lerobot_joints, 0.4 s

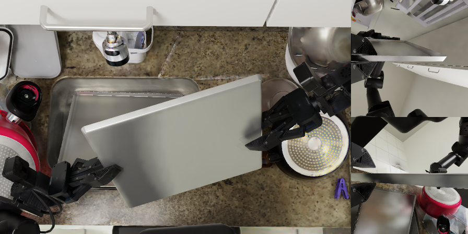R joints -66 -72 72 -106 -57 22 81, 322 -159 285, -41 80 -45, 89 23 -40, 27. L joints 18 73 -38 -118 86 -41 -65, 254 144 326, 22 -85 47, -92 -2 40, 10. Camera 157 9 1266, 22 0 -98, 1 -100 0
{"right_j1.pos": -65.8, "right_j2.pos": -71.8, "right_j3.pos": 71.5, "right_j4.pos": -106.1, "right_j5.pos": -57.5, "right_j6.pos": 22.1, "right_j7.pos": 80.7, "right_grip.pos": 26, "left_j1.pos": 17.7, "left_j2.pos": 72.8, "left_j3.pos": -37.9, "left_j4.pos": -117.7, "left_j5.pos": 86.2, "left_j6.pos": -40.7, "left_j7.pos": -64.7, "left_grip.pos": 10}

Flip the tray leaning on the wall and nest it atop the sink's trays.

{"right_j1.pos": -65.3, "right_j2.pos": -71.8, "right_j3.pos": 71.6, "right_j4.pos": -106.2, "right_j5.pos": -57.8, "right_j6.pos": 21.9, "right_j7.pos": 80.5, "right_grip.pos": 4, "left_j1.pos": 17.6, "left_j2.pos": 72.8, "left_j3.pos": -37.8, "left_j4.pos": -117.7, "left_j5.pos": 86.3, "left_j6.pos": -40.7, "left_j7.pos": -65.0, "left_grip.pos": 0}
